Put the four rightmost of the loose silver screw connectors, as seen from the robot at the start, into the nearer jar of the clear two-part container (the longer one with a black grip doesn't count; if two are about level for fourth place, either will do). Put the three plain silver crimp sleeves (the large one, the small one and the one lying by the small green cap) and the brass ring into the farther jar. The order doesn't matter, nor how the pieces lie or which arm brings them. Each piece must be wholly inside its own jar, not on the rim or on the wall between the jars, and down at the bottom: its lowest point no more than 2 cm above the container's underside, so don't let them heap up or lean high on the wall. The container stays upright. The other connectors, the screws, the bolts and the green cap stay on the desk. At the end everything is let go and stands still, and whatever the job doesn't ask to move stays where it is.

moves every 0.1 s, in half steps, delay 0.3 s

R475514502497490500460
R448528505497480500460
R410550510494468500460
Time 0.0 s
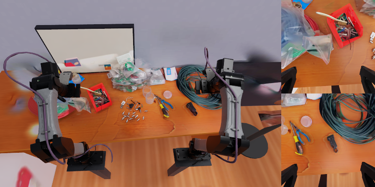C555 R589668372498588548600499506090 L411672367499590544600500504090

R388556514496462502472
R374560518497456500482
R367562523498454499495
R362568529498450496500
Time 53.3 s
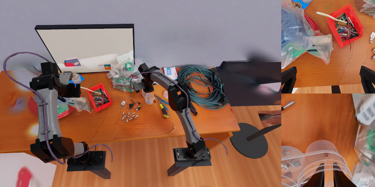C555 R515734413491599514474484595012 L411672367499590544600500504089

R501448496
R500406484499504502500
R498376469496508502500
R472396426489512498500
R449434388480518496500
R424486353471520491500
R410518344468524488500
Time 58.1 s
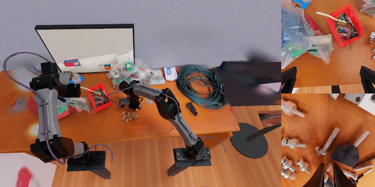C555 R493742381501600498497502600012 L411672367499590544600500504089

R495512503
R496512502
R496512502
R496512502
R497512503
R500508503
R502502501
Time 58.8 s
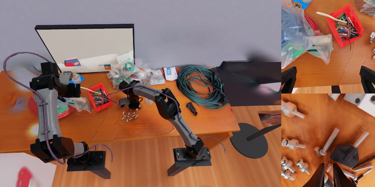C555 R493743382500600499497501600012 L411672367499590544600500504089

hold
R506500502
R511498502
R511500502
R511500502
R513500500
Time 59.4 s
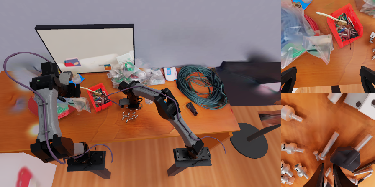C555 R493743382500600499496501600012 L411672367499590544600500504089

R513500500
R513500500
R513500500
R513500500
R511500499
R511480499
R513460500
R511442502
R510422503
R503438508
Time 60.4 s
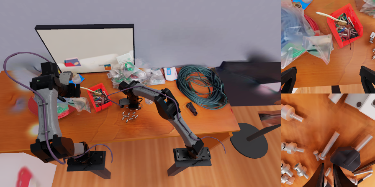C555 R493743382501600499495501600012 L411672367499590544600500504089

R506460508
R507482504
R506490505
R505490504
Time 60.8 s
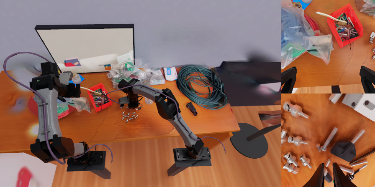C555 R493739382502600498495502600012 L411672367499590544600500504089

R505486507
R505484507
R506482505
R506482505
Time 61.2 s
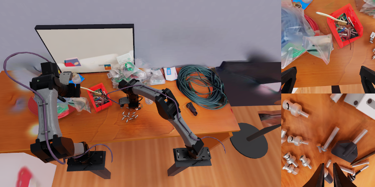C555 R493740381502600498495502600012 L411672367499590544600500504089

R505482504
R502482504
R500482503
R500482503
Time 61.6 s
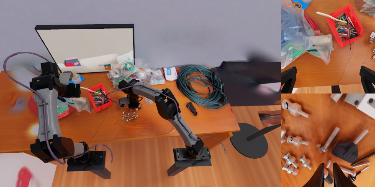C555 R493740381502600498495502600012 L411672367499590544600500504089

R500482503
R500482503
R500484503
R500490503
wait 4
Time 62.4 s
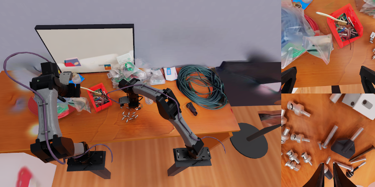C555 R493738381501600499495501600012 L411672367499590544600500504089

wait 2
R502512501500502500500
R502520501500504500500
R503526503
R503528503500506500500
R502526501500506500500
R499526502500506500500
R500528500
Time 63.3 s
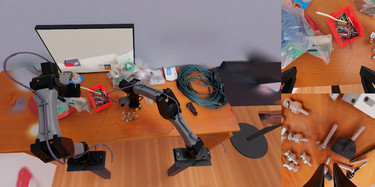C555 R494739382501600498496502600012 L411672367499590544600500504089

R500526500
R501528498
R500526500
R501526498
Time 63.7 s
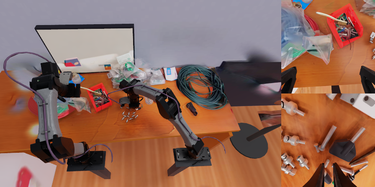C555 R494741382500600499496501600012 L411672367499590544600500504089

R503526497
R503526497
R503524497
R503524497
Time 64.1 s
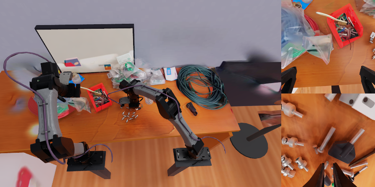C555 R493741382500600500496500600012 L411672367499590544600500504089

R504524495
R504522495
R504520495
R503514497
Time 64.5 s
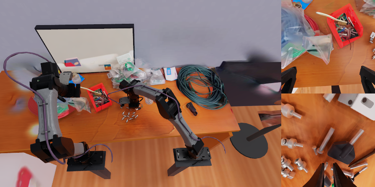C555 R493742383500600500498500600012 L411672367499590544600500504089

R501506498
hold
hold
hold
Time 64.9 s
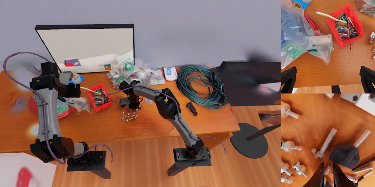C555 R493743382501600499499501600012 L411672367499590544600500504089

hold
R501504498
R501504498498500499488
R501502498498500499488
R501504496
R501502496
R501502496
R501502496
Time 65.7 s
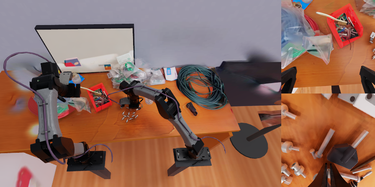C555 R493744383500600499499501600003 L411672367499590544600500504089

R501502496
R501502496
R501502496
R501502496
R501502496
R501502496
R501502496
R501472496500498500497
R501444496500498503497
R503396497503494505497
R500350503508492509497
R510320532514486515497
R525302553518484518497
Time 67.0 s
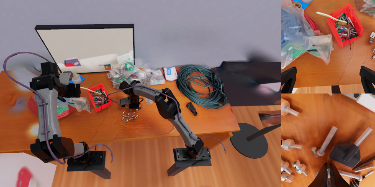C555 R495743381503600497499503600003 L411672367499590544600500504089

R560338583520480517497
R586384600518478513497
R593428601519476508497
R581448599520472507497
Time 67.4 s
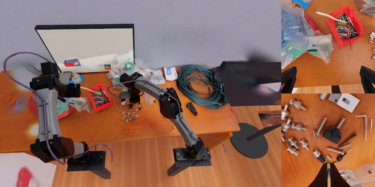C555 R497723389497600503495497600003 L411672367499590544600500504089

R555464584522470508497
R537474577525468508497
R510490559523470510497
R499508541520472507497
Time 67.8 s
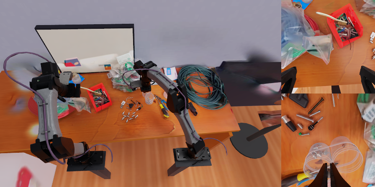C555 R515720405496600505490494599003 L411672367499590544600500504089

R489512528516478506497
R482508527518484507497
R480502530518490510497
R482508527515492507497
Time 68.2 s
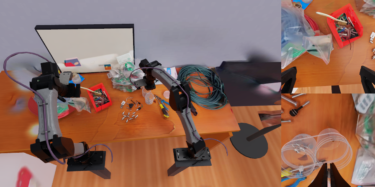C555 R518726409495600508479491597003 L411672367499590544600500504089

R483510525515494507497
R483514525512494508497
R486516522510496506497
R486508520509496505497
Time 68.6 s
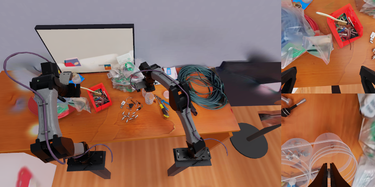C555 R517731411494599510476488597003 L411672367499590544600500504089

R487498515507496504497
R490490512507496504497
R492486509507496504497
R492484509506496502497
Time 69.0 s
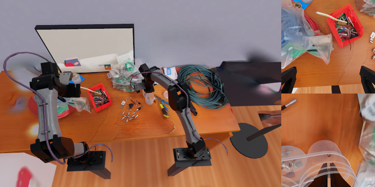C555 R516736413492599512476486596003 L411672367499590544600500504089

R493484508506496502497
R493482508506496502497
R495482509506496502497
R495484509506496502497
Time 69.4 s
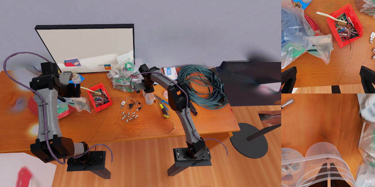C555 R516736413492599513476486596003 L411672367499590544600500504089

R495484506505498504497
R495484506
R495484506
R495486506
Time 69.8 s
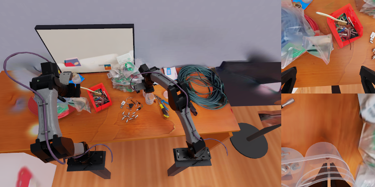C555 R516736413492599513475486596003 L411672367499590544600500504089

R496486505
R496486505
R497486503
R499488502
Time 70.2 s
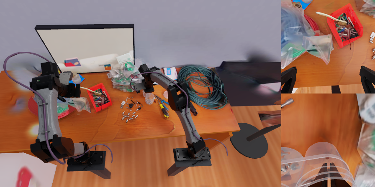C555 R515736413492599513474485595003 L411672367499590544600500504089

R499488502
R499490502
R500494500
hold
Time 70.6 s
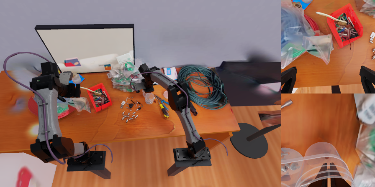C555 R515736414491599514475484595003 L411672367499590544600500504089

hold
hold
R500500500500500500514
R500500500500500500506
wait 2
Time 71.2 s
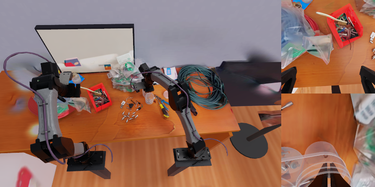C555 R515735414490598515475483595004 L411672367499590544600500504089

hold
hold
hold
R503472497
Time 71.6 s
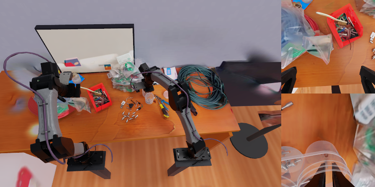C555 R515734414490598515475483595009 L411672367499590544600500504089

R504444493
R503404479498490496500
R501376462495480493500
R483402412489468488507
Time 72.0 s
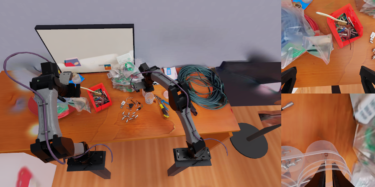C555 R515732414490598515475483595009 L411672367499590544600500504089

R464448364482458482507
R452524341476450476505
R450578349474446475500
R473616400477450475500
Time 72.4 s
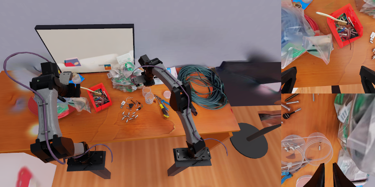C555 R511712408488598517465480592015 L411672367499590544600500504089

R485626447483454480500
R492614482490460487500
R498618490490464487500
R503608490488474487500
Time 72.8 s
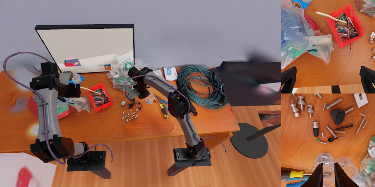C555 R503721387496600503440495580015 L411672367499590544600500504089

R506590490489484488500
R506568490491490489500
R509556487491494489500
R512552484491494489500
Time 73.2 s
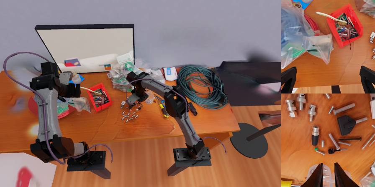C555 R502731389497600502431496572015 L411672367499590544600500504089

R512552484489496488500
R513552482489496488500
R513550482489496488500
R512542484491496489500
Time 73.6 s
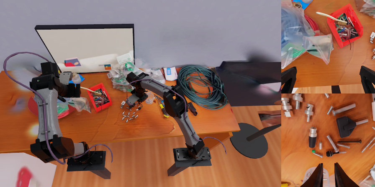C555 R502731389496600503430495571015 L411672367499590544600500504089

R509526487494498492500
R505510491
R504500495
R505500497
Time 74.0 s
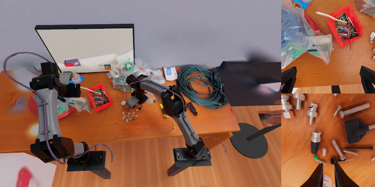C555 R503737388500600499429501570015 L411672367499590544600500504089

R506500500
R504498498
R502496501
hold
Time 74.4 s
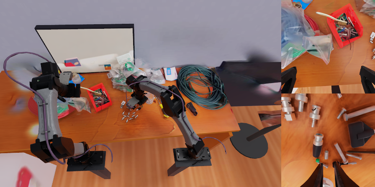C555 R503738387501600498429502570015 L411672367499590544600500504089

hold
hold
R499498502
R497498503
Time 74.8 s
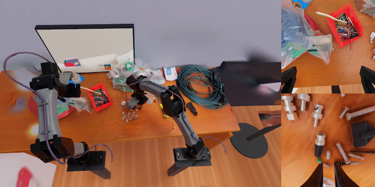C555 R504738387502600498429503570015 L411672367499590544600500504089

hold
hold
R497498503
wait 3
R499508502502498501500
R497516503502496501500
R497522503
R500526500500494500500
R503526497498494499500
R503530497498494499500
R504532495
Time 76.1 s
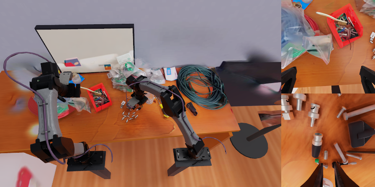C555 R503739387501600499428501570015 L411672367499590544600500504089

R504532495
R504528495
R503526497
R503522497
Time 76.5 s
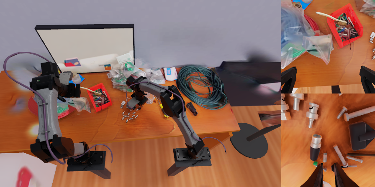C555 R503741387501600499427501569015 L411672367499590544600500504089

R504522495
R505520494
R505518494
R505518494
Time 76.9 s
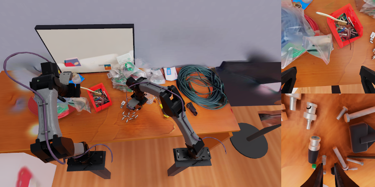C555 R503742388500600500427500569015 L411672367499590544600500504089

R505518494
R505516494
R505514494
R509514492
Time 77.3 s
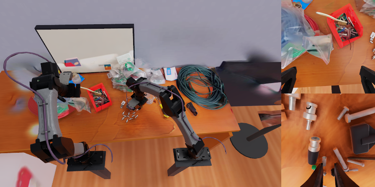C555 R503742388500600500427500568015 L411672367499590544600500504089

R512514489
R511514491
R511514491
R505506497
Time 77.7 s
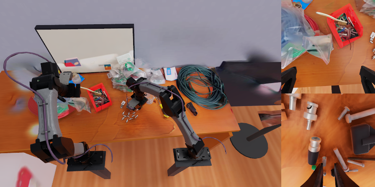C555 R503742388500600500426500568015 L411672367499590544600500504089

R501504498
R501504498
R501504498
hold
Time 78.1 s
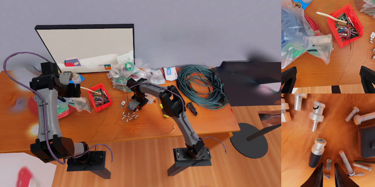C555 R504743386501600499426502567015 L411672367499590544600500504089

R503504500
R503502500498502499484
R501504498498500499484
R505504497498500499495
R505502497498502499495
R505504497498500499495
R504502495
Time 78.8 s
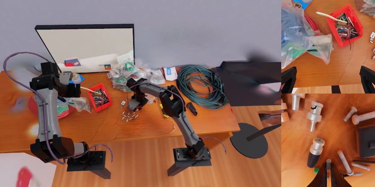C555 R504743387501600499426501567005 L411672367499590544600500504089

R504504495
R504502495
R505502497
R504502495
R504504495
R505502497
R504502495
R504472495500502500495
R504442495503502503495
R506392500505502507495
R505344504509504511495
R510310540518504516495
R517296572526506522495
R542344599527506521495
R568400611525506517495
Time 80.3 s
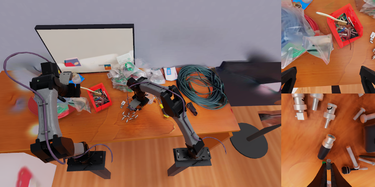C555 R505734386502600498426503567005 L411672367499590544600500504089

R566450604524504512495
R547470599527502515495
R516486580530500518495
R496504563530498518495
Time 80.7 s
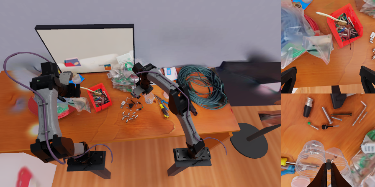C555 R514720401495600507430492571005 L411672367499590544600500504089

R485508545525498514495
R478492544525500517495
R477500546522500514495
R482506540516500512495
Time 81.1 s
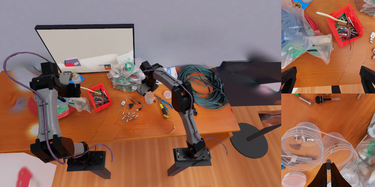C555 R519726408493599512431487571005 L411672367499590544600500504089

R480510538515500510495
R483520535513500509495
R485520529510500506495
R487510528510500506495
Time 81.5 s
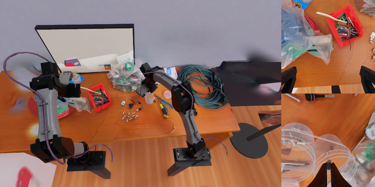C555 R517731411490598517431481570005 L411672367499590544600500504089

R489498525510502506495
R493490520508502507495
R494486516506502505495
R495484515506502505495
